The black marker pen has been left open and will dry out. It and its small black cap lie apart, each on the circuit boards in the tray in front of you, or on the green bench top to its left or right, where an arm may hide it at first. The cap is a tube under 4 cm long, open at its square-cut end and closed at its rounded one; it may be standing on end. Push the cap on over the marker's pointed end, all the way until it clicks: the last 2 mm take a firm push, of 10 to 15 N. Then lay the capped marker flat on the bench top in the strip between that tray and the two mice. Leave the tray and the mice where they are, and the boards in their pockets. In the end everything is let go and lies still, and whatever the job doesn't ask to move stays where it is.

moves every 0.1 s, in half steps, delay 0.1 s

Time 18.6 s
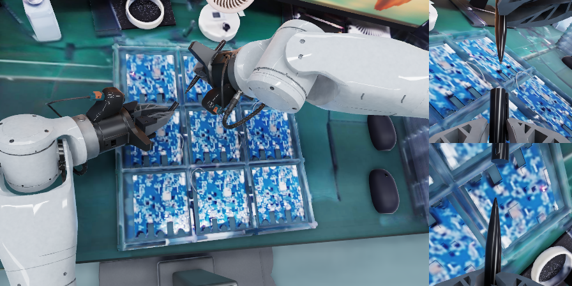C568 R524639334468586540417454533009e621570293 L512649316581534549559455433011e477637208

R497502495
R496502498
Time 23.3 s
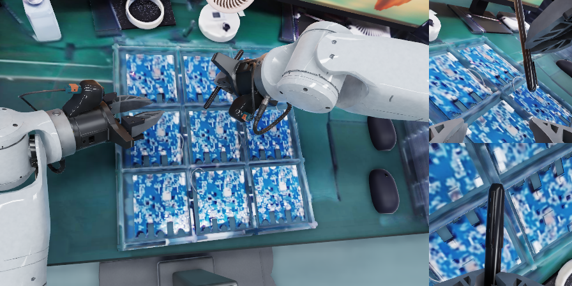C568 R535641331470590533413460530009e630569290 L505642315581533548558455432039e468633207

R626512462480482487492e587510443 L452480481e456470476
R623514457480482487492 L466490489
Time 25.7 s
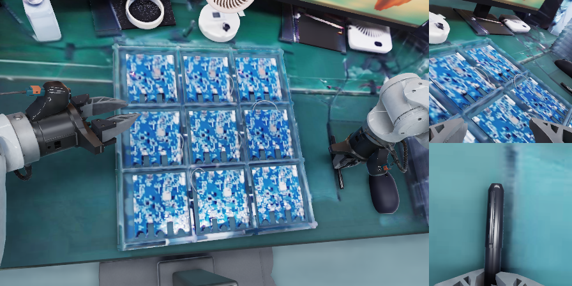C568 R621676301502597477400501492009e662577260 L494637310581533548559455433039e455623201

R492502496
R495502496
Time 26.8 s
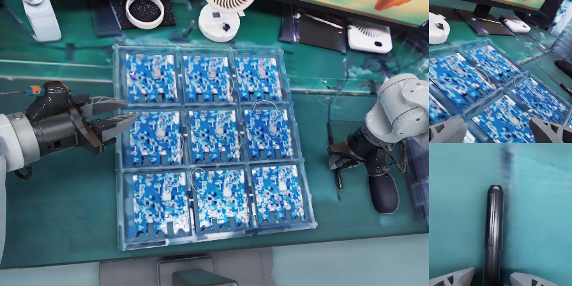C568 R620677301502597476400500492025e661577260 L494637310581533548559455433039e454623201

hold
R500494500
R500490500
R500456514
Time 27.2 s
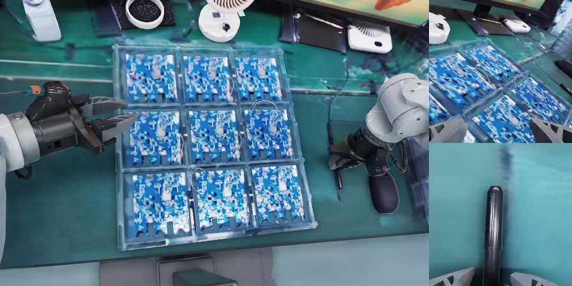C568 R620676301502597476400500492025e662577260 L494637310581533548559455433039e454623201

R499424527
R498404547
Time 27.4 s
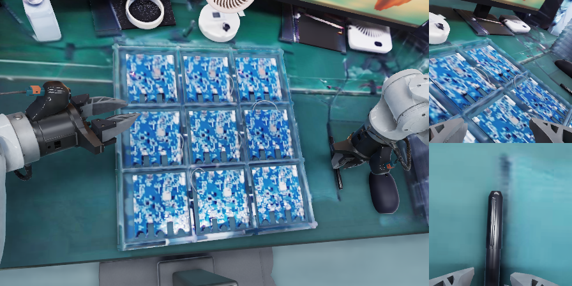C568 R620673301502597475400500492025e662576260 L494637310581533548559455433039e454623201

R496402553
R498440537
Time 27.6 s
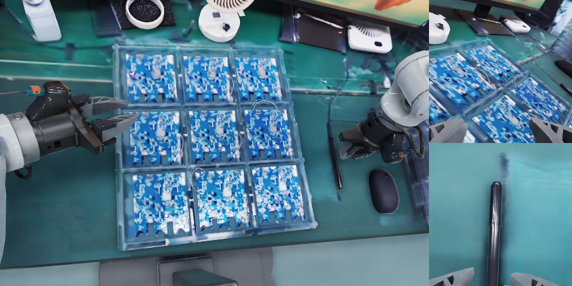C568 R619664304502597475400500492025e662573260 L494637310581533548559455433039e454623201

R498480518
hold
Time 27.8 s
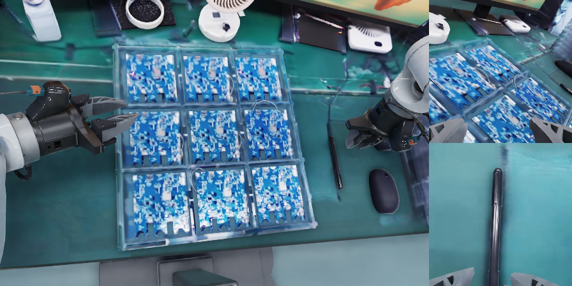C568 R619657309502597477400500492025e661570261 L494637310581533548559455433039e454623201

hold
hold
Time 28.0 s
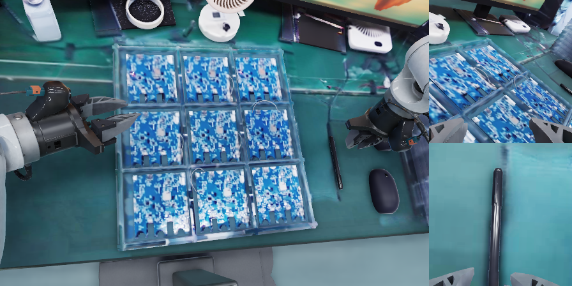C568 R619657309502597477400500492025e661570262 L494637310581533548559455433039e454623201

hold
hold
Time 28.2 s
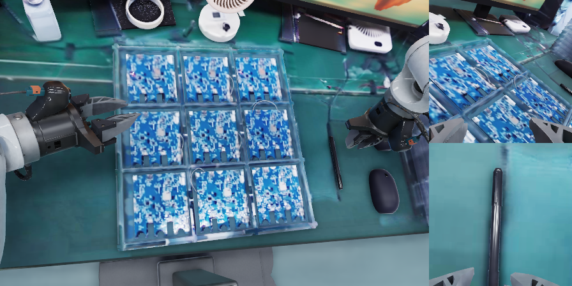C568 R619657309502597477400500492025e661570262 L494637310581533548559455433039e454623201

hold
hold
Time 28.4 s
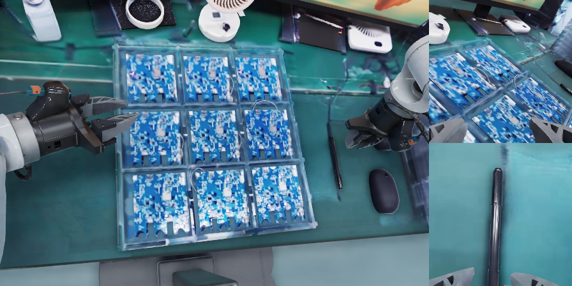C568 R619657309502597476400500492025e661570262 L494637310581533548559455433039e454623201

hold
hold
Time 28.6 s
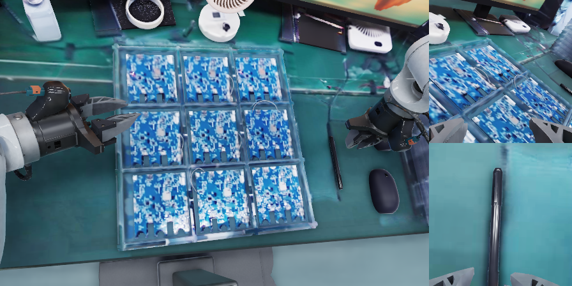C568 R619657309502597476400500492025e661570262 L494637310581533548559455433039e454623201

hold
hold
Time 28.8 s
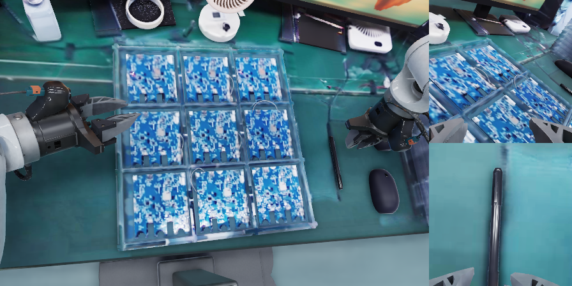C568 R619657309502597476400500492025e661570262 L494637310581533548559455433039e454623201

hold
hold
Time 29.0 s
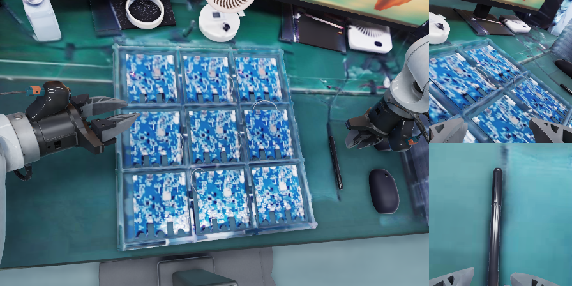C568 R619657309502597477400500492025e661570262 L494637310581533548559455433039e454623201

done
